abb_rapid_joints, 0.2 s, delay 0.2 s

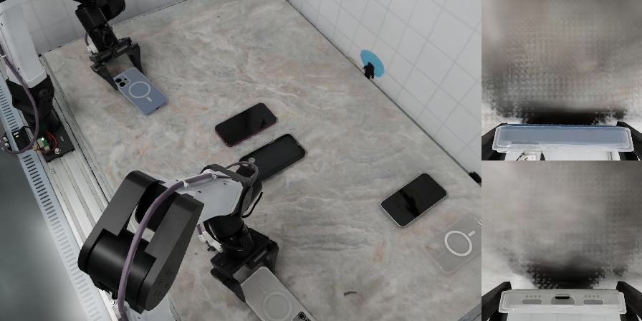R joints 30 98 47 -55 31 -68, 220 -288 18, 5 -57 -82, 98 18 -6, 75. L joints 30 100 49 -53 33 -66, 232 336 14, 11 -58 -81, 98 20 -1, 75. Camera 69 -465 832, 29 45 -85, 84 -54 0
T_ROB_R: MoveAbsJ [29.8,97.7,47.5,-55.4,31.0,-68.0], vmax, fine, tool0;
T_ROB_R: g_MoveTo 75.3;
T_ROB_L: MoveAbsJ [30.4,100.4,49.0,-52.7,33.3,-65.8], vmax, fine, tool0;
T_ROB_L: g_MoveTo 75.3;

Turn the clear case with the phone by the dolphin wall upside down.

T_ROB_R: MoveAbsJ [28.2,96.1,46.1,-50.5,28.1,-72.0], vmax, fine, tool0;
T_ROB_R: g_MoveTo 91.6;
T_ROB_L: MoveAbsJ [28.7,97.8,46.9,-48.3,29.4,-69.8], vmax, fine, tool0;
T_ROB_L: g_MoveTo 91.6;
